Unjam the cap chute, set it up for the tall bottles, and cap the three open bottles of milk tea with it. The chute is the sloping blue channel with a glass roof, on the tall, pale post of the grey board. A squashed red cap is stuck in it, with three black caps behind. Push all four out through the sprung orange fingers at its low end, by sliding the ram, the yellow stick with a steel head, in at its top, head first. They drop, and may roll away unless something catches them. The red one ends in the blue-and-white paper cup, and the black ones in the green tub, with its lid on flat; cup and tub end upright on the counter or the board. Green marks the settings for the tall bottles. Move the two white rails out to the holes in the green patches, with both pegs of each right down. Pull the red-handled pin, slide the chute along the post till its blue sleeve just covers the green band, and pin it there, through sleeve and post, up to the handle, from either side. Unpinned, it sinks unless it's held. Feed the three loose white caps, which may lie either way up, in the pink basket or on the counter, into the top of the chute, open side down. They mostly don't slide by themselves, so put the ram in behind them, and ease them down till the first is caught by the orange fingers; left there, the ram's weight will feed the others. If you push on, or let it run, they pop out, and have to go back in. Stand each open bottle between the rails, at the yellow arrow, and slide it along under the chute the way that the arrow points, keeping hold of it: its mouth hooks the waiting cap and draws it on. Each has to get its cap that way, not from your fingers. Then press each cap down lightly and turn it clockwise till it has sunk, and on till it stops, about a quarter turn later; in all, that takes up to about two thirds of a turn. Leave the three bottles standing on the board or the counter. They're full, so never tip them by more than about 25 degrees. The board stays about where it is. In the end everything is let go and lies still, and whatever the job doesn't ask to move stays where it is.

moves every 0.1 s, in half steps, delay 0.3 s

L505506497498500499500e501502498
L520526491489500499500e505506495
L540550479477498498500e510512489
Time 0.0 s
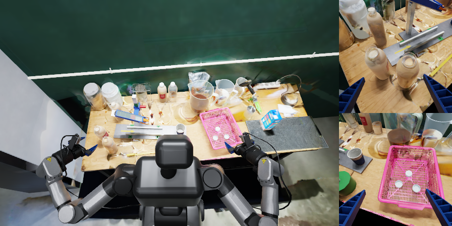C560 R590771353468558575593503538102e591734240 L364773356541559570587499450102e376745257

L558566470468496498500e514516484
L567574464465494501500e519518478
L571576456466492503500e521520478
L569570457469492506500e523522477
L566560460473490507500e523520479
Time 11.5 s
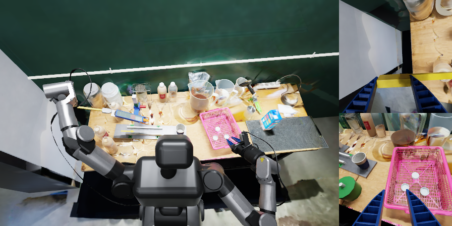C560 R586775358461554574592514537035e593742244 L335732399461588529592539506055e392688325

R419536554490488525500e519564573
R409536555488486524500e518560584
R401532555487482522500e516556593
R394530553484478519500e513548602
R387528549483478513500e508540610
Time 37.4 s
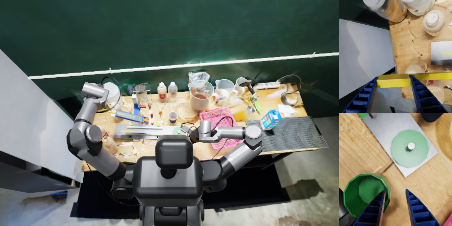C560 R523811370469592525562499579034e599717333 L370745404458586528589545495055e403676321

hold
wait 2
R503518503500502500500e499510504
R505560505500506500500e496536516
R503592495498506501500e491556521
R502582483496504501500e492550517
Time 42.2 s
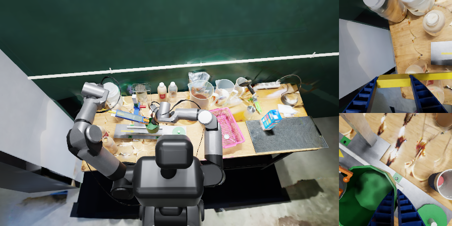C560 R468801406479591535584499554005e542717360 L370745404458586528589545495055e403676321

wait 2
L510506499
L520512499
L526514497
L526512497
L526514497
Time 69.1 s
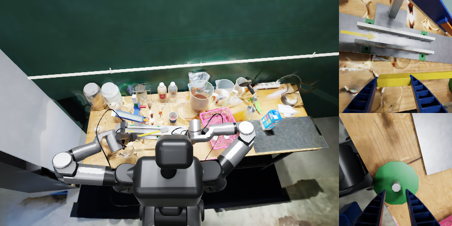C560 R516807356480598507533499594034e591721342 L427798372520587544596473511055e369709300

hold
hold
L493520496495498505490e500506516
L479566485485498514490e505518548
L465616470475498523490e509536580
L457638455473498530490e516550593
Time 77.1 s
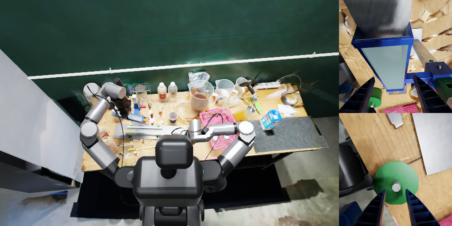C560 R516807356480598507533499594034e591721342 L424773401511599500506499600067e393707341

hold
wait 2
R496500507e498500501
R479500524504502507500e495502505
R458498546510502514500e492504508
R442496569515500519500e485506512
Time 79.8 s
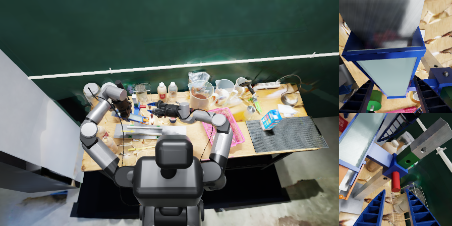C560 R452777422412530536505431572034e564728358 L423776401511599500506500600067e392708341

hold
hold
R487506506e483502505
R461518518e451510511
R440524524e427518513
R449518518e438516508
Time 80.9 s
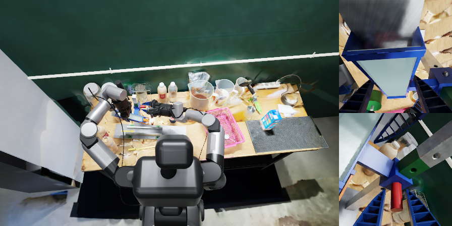C560 R442781426411530535505430571034e551731360 L423776401511599500506500600067e392709341

R500500500500500500466 L500500500498500501464
R500500500500500500466 L500500500498500501464
R500500500500500500480 L502500499500500500477
R500500500500500500483 L502500499500500500484
R500500500500500500483 L502500499500500500484
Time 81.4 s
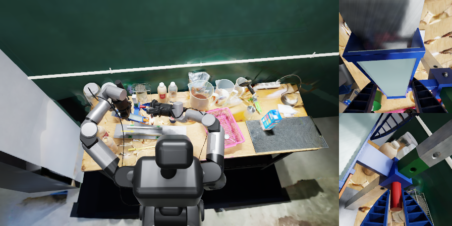C560 R442781426411530535505430571019e551731360 L423776401511599500506500600051e392709341

R500500500500500500483 L502500499500500500484
R512500499
R524500498 L502498499
R531500498 L502496499
R531502498 L502496499
R526500497 L502496499
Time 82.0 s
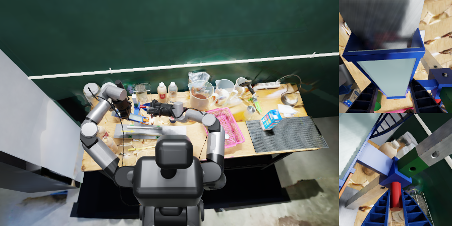C560 R443781426411530535505430571018e552731360 L423776401510599500505500600048e392709342

R526500497 L502496499
R529502499 L502496499
R531502498
R529502499
R527502499
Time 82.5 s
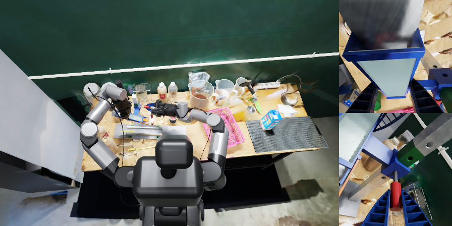C560 R450781426411530535505430571018e558730359 L423776401510599500505500600048e392708342

R516502500
R506460500 L502460499
R502418499 L502420499
R501432504 L502440499
R501476502 L502480499
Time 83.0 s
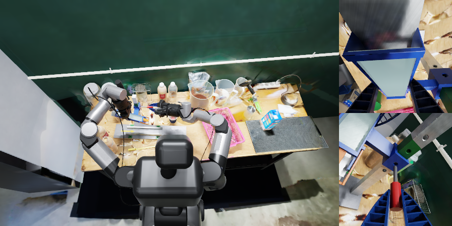C560 R455780425411530535505430572018e563728358 L423775401510599499505500600048e393708342

R502504499
hold
hold
R498500501
R496498501
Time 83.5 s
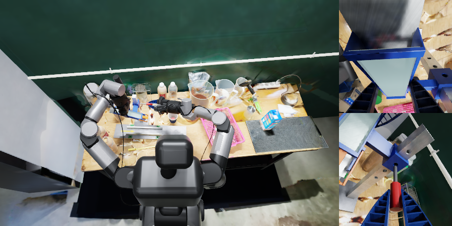C560 R455770425411530535504430571018e563721358 L423766401510599500505500600048e395705342

R494498500499502498490
R494498502
R493496498
R494498500
R492496500
R490496501
R492496502
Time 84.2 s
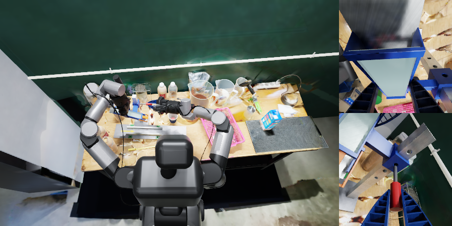C560 R454771425412531536504430571018e563721358 L423766401510599500505500600048e395705342

R492496502
R492498500
R492498500
R492498500
R492498500
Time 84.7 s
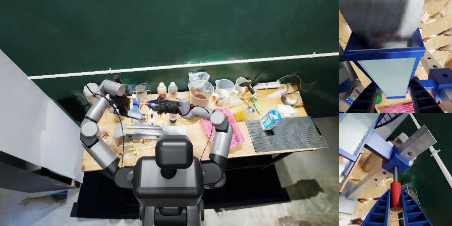C560 R452771425412531536504430571018e561721358 L423766401510599500505500600048e395705342

R492498500
R492500500
R490500501
R492498500
R492498500
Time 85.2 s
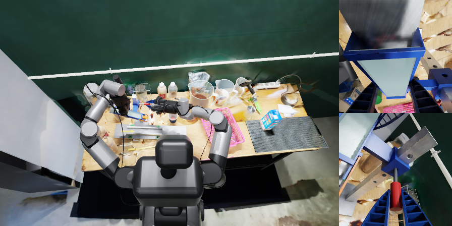C560 R451770425412531536504430571018e560721359 L423766401510599500505500600048e395705342

R492498500
R492498500
R492500500
R492500500
R492498500
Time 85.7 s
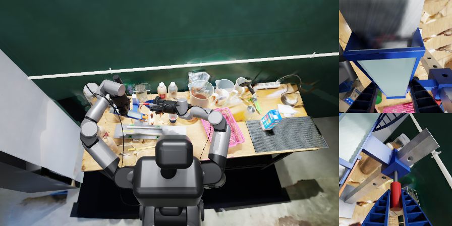C560 R449770426412531536504430571018e559721359 L423766401510599500505500600048e395705342

R492498500
R494498500
R494500500
R492500500
R492498500
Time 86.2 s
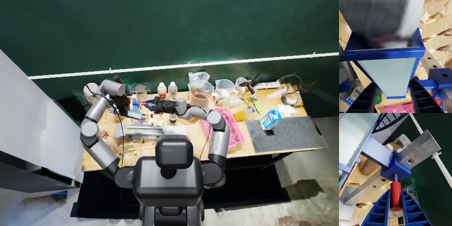C560 R447770426412531536504430571018e557721359 L423766401510599500505500600048e395705342

R492498500
R492498500
R492500500
R492500500
R492498500
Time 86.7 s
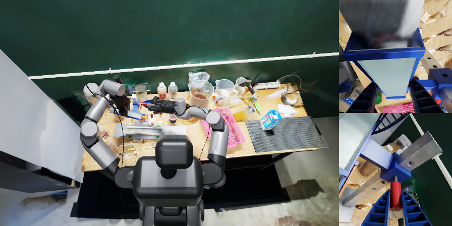C560 R446770426412531536505430571018e556722359 L423766401510599500505500600048e395705342

R492498500
R492498500
R492500500
R492500500
R492498500
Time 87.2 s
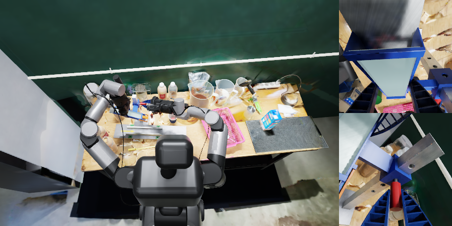C560 R444770426412531536505430571018e554722360 L423766401510599500505500600048e395705342

R492498500
R492498500
R492500500
R492500500
R492498500
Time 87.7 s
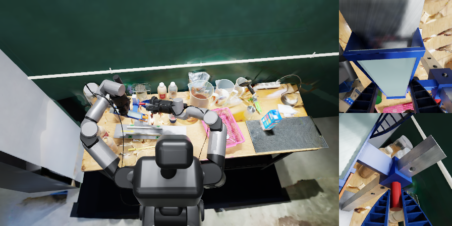C560 R442770426412531536505430571018e553722360 L423766401510599500505500600048e395705342

R500500500
R500500500
hold
hold
R500500500500500500519 L502500499500502500520
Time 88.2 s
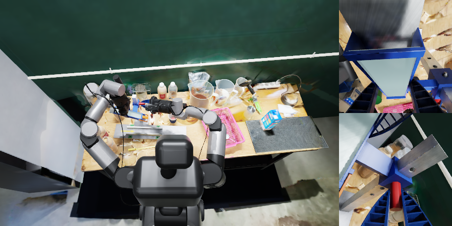C560 R442771426412531536505430571018e552722360 L423766401510599500505500600048e395705342

R500500500500500500519 L502500499500502500520
R500500500500500500515 L501500502500500500514
hold
hold
hold
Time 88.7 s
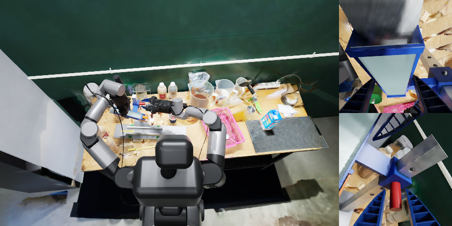C560 R442771426412531536504430571034e552722360 L424766401510599499505500600065e395705342

hold
R520484491500500500512 L498472499
R543468482500500500512 L499442498
R539470490500502500518 L504450499502500499469
R519484493500500500513 L504476499502502499469
R507490494500500500507 L501488496500500500482
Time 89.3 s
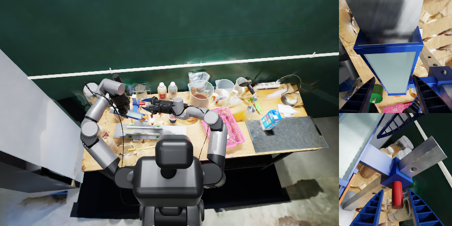C560 R444769425412531536504430571044e554721360 L423762401510599499505501600066e395704342

R510492497 L501488496
R510492497 L501490496
R508492498 L501490496
R508494500 L501492498e502486493
R506494498 L501492498e502486493
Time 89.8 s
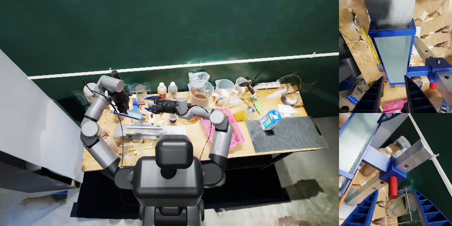C560 R449766423412531536505430572059e560717358 L424756400510599499506500600036e397701342

R506494498 L498492499
R506494498 L498494499
R508494500 L497494497
R508496500 L499494496
R506496500 L499494498
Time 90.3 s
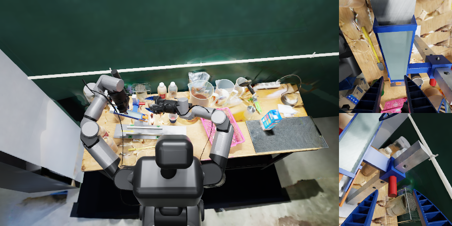C560 R450765422412531536505430571059e562717358 L424754399510599499506500600036e397699341

R506496498 L499494498
R506494498 L499494498
R506494498 L501494498
R506494500 L501494498
R506496500 L501494498
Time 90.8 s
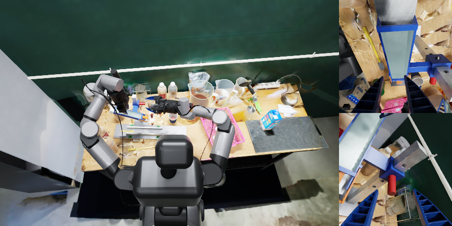C560 R451764422412531536505430571059e563716357 L424752399510599499506500600036e398699340

R504498501 L499496498
hold
hold
hold
R508498506500502500500e506500498
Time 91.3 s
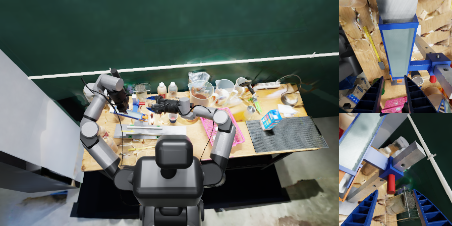C560 R452763422412531536505430571059e564715357 L425751398510599499505500600036e398698340

R529500523501510498500e513498494
R557504545500520494500e523494492
R586512558496530491500e532490487
R611520562494536485500e540488481
R632530552491538480500e548486477
R646542536484538477500e551486472
R653550513477534475500e551486468
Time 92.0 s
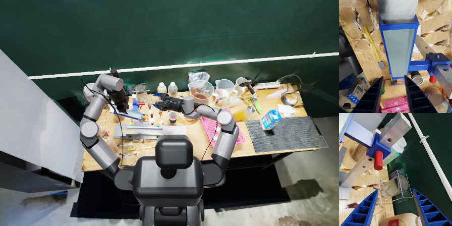C560 R466765432422537550513431571059e569714354 L424751398510599499505500600036e398698340

R654560486472530472500e553486465
R644560460469524475500e552486461
R628558435465516478500e548488462
R610552421464510481500e542490462
R586542417467506484500e534492466
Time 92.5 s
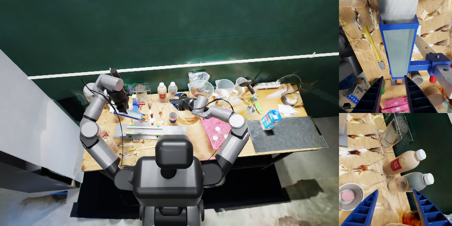C560 R505778435451563560521441578059e582710347 L424751398510599499505500600036e398698340

R563530423472502489500e528494472
R541520437478500494500e521496478
R525510462487500497500e513498486
R509502485e505498495
R503500497
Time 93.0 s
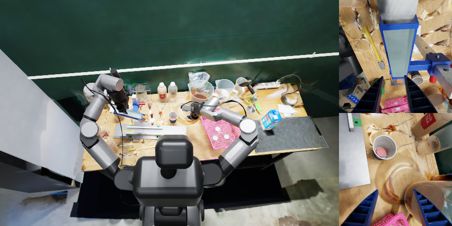C560 R528790416465585541519464591059e591707339 L424751398510599499505500600036e398698340

R499500498
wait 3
R516506504499504496500e500502500
R557524512492512492500e501508504
R608544517482522486500e502516506
R650560510475530482500e500524508
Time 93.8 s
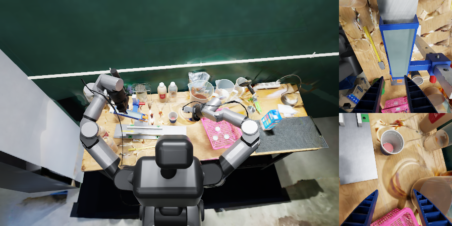C560 R530791412466586537519467593059e592707337 L424751398510599499505500600036e398698340

R668566495469536483500e503530510
R671564475465538484500e501532510
R659556460465534486500e500532508
R634544452469530492500e502530506
R600530455476524496500e501524504
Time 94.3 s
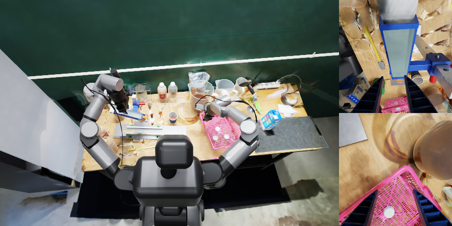C560 R563803413486596524537483591059e593712338 L424751398510599499505500600036e398698340

R558518468485514498500e501514502
R521508486494506500500e501506502
R501504498
hold
hold
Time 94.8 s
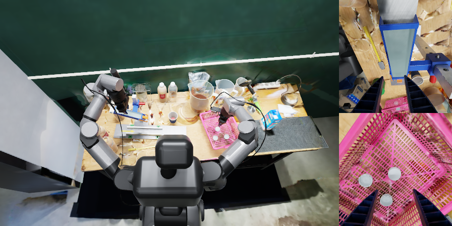C560 R589810403494600505554499584059e593717340 L424751398510599499505500600036e398698340

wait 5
L521514494497504503500e508502508
L571550473486510510500e529508525
L624594438474520519500e556518547
L643624400466526528500e576530559
L630626373466528528500e579536556
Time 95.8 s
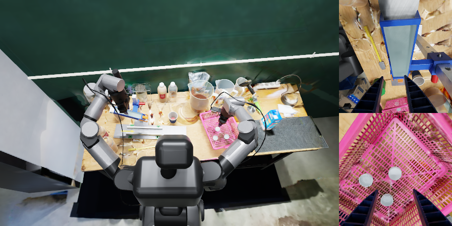C560 R589811403494600504555500584059e593718340 L428753397509600497506502600036e400699342

L596606371471526524500e569534542
L551566410481516515500e544524526
L517528462491506506500e517512510
L502508493
L499504498
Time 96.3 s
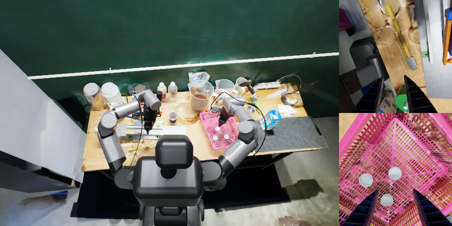C560 R589811403494600504555500584059e593718340 L458780371485595473522530593036e416705353

L499504498
L498504499
L498504499
L499504498
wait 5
L497528505501498502500e500514506
L490592511503496505500e500548516
L481664507504492507500e498588523
L479698485500494506500e497610521
L483682467e497608513
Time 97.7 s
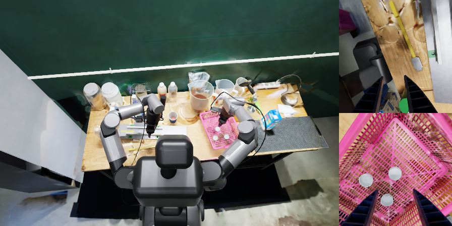C560 R589811403494600504555500584059e593718340 L459787369482594472521531593036e418709355

L491620467498500501500e497574505
L497550482e496530501
L499510496
hold
hold
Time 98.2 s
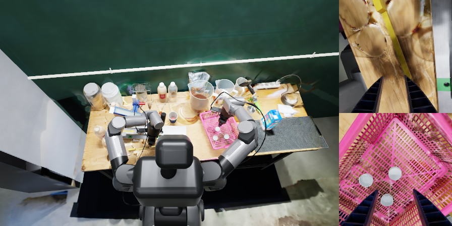C560 R589811403494600504555500584059e593718340 L456825365480594473517531594036e417730358

hold
L503500512504502501500e504502501
L511502541511504501500e511510503
L521502573516504500500e522522505
L528500598523504500500e530532504
L527498611528500503500e538538504
L521498610526496504500e542542503
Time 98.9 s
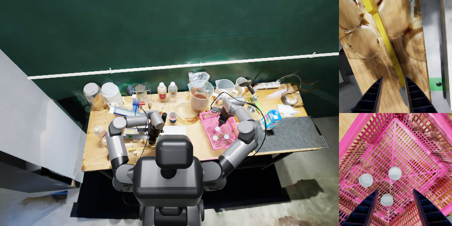C560 R589811403494600504555500584059e593718340 L457826371479596479519525595036e419733359

L510498599522492506500e543544499
L496500580517488508500e543544497
L486506555511486510500e538542494
L478510533506484509500e531536494
L481512515502486508500e523526494
